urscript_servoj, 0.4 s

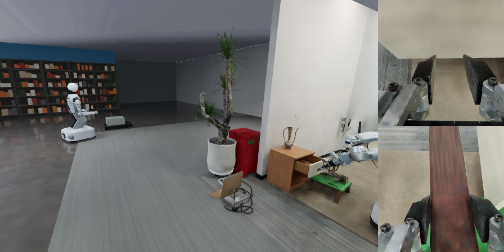R joints 35 29 -82 106 55 -15 -46, 410 -71 429, 0 70 -71, 100 2 1, 40. L joints -36 -20 96 -127 -112 5 -51, 478 234 370, 66 -4 -75, -6 -100 0, 30. Camera -285 2298 1271, 83 -50 -24, -51 -86 0
servoj([0.6037, 0.5040, -1.4250, 1.8538, 0.9622, -0.2596, -0.8096]) # right
rq_move(155) # right
servoj([-0.6230, -0.3524, 1.6801, -2.2241, -1.9618, 0.0832, -0.8849]) # left
rq_move(180) # left

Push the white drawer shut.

servoj([0.4808, 0.2543, -1.5065, 2.0789, 0.7816, -0.1668, -0.7385]) # right
rq_move(255) # right
servoj([-0.6265, -0.4251, 1.6525, -2.1265, -2.0114, 0.0995, -0.8494]) # left
